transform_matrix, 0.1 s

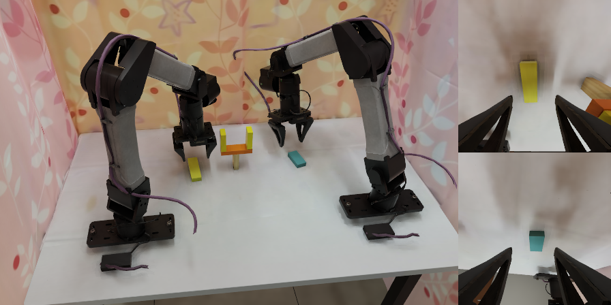R 255 -143 55, -30 -6 -95, 24 -97 -2, 62. L 219 143 58, 1 -2 -100, 6 -100 2, 62. Camera -571 159 731, 76 -11 -64, -14 -99 0
right matrix: 0.921 0.243 -0.305 0.255 0.237 -0.970 -0.058 -0.143 -0.310 -0.019 -0.951 0.055; gripper: 0.062
left matrix: 0.998 0.062 0.006 0.219 0.062 -0.998 -0.018 0.143 0.005 0.018 -1.000 0.058; gripper: 0.062

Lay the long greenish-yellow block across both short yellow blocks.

right matrix: 0.914 0.236 -0.332 0.250 0.221 -0.972 -0.083 -0.150 -0.342 0.003 -0.940 0.057; gripper: 0.061
left matrix: 0.997 0.076 0.001 0.219 0.076 -0.997 0.003 0.150 0.001 -0.003 -1.000 0.059; gripper: 0.061
